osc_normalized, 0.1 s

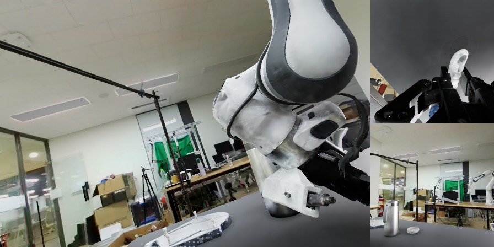R 352 104 33, 0 -58 -81, 100 0 0, 21. Camera 18 389 207, 98 -3 22, 4 -95 -32

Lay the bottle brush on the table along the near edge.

[0.000, 0.000, 0.000, 0.000, 0.000, 0.000, 1.00]
